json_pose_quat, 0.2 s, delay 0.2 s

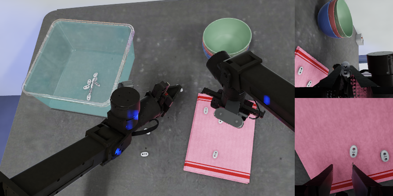R 369 -104 54, 0 -1 -100, 47 88 0, 25. L 379 42 180, 69 -66 -31, 7 -37 93, 11. Camera 2 -7 844, 47 17 -87, 7 -99 -15
{"right": {"position": [0.369, -0.104, 0.054], "rotation": [0.002, 0.244, 0.970, -0.002], "gripper": 0.025}, "left": {"position": [0.379, 0.042, 0.180], "rotation": [0.510, 0.776, 0.235, 0.288], "gripper": 0.011}}

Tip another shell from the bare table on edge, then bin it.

{"right": {"position": [0.370, -0.084, 0.047], "rotation": [-0.001, 0.250, 0.968, -0.004], "gripper": 0.026}, "left": {"position": [0.426, 0.152, 0.199], "rotation": [0.320, 0.890, 0.151, 0.286], "gripper": 0.000}}
